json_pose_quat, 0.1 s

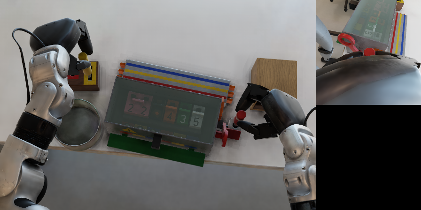R 317 -127 97, -1 80 -60, 99 10 12, 16, tips -29 71 133, -27 91 125, -56 38 53. L 402 176 152, -4 -51 -86, 100 2 -5, 15, tips 28 72 126, 28 94 123, 58 42 50. Camera 44 21 1020, 30 2 -95, 5 -100 0
{"right": {"position": [0.317, -0.127, 0.097], "rotation": [0.294, -0.580, -0.682, -0.335], "gripper": 0.016, "thumb": [-0.029, 0.071, 0.133], "index": [-0.027, 0.091, 0.125], "middle": [-0.056, 0.038, 0.053]}, "left": {"position": [0.402, 0.176, 0.152], "rotation": [0.170, 0.672, 0.692, -0.202], "gripper": 0.015, "thumb": [0.028, 0.072, 0.126], "index": [0.028, 0.094, 0.123], "middle": [0.058, 0.042, 0.050]}}

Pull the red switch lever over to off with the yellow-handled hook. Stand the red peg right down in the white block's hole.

{"right": {"position": [0.317, -0.127, 0.098], "rotation": [0.294, -0.580, -0.682, -0.336], "gripper": 0.000}, "left": {"position": [0.409, 0.181, 0.152], "rotation": [0.189, 0.651, 0.705, -0.207], "gripper": 0.000, "index": [0.029, 0.094, 0.123]}}
